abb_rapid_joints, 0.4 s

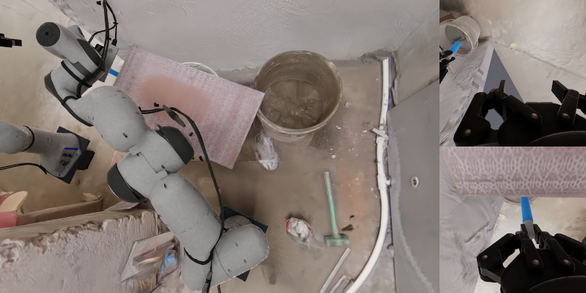R joints 51 50 17 -59 -12 127 -24, 403 279 350, 11 32 -94, -99 5 -10, 20. L joints 4 -63 8 -161 3 125 6, 343 536 508, 46 0 -89, -2 100 -1, 89. Camera 232 -503 1150, 7 24 -97, 40 -90 -19
T_ROB_R: MoveAbsJ [51.1,49.8,17.1,-59.1,-11.9,126.9,-23.6], vmax, fine, tool0;
T_ROB_R: g_MoveTo 20.0;
T_ROB_L: MoveAbsJ [4.2,-62.9,8.2,-161.2,3.1,125.5,5.9], vmax, fine, tool0;
T_ROB_L: g_MoveTo 88.6;

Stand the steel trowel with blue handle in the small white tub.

T_ROB_R: MoveAbsJ [55.0,62.1,15.5,-44.0,-13.5,121.8,-26.3], vmax, fine, tool0;
T_ROB_R: g_MoveTo 0.4;
